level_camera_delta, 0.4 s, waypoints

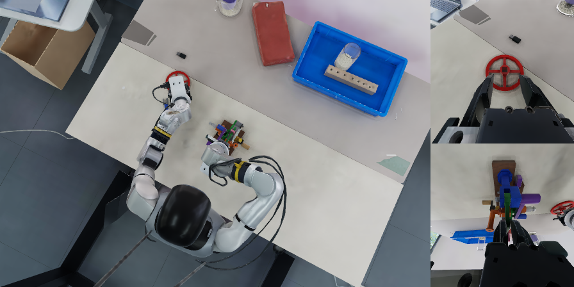R 31 1319 230, 22 90 38, -85 -2 53, 7. L -133 1419 466, -15 65 75, 98 0 19, 43. Camera 1468, 0 98 17, 100 0 0

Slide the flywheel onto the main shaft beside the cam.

R501500500500500500511 L495510510500501499501
